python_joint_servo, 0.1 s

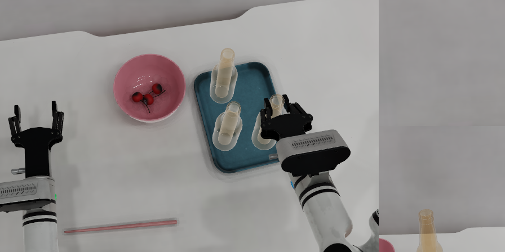R joints 59 96 -10 112 -16 -101 -45, 404 -153 193, 89 1 -45, 1 -100 0, 26. L joints -19 -119 -56 -19 133 58 1, 497 286 126, 100 -3 -7, -4 -100 -6, 62. Camera 120 57 1033, 31 -6 -95, -18 -98 0
right.servo_j([1.021, 1.683, -0.173, 1.949, -0.272, -1.767, -0.786])
right.gripper.move(0.026)
left.servo_j([-0.330, -2.071, -0.978, -0.338, 2.314, 1.009, 0.020])
left.gripper.move(0.062)

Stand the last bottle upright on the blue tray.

right.servo_j([0.982, 1.732, -0.230, 1.913, -0.340, -1.816, -0.765])
right.gripper.move(0.015)
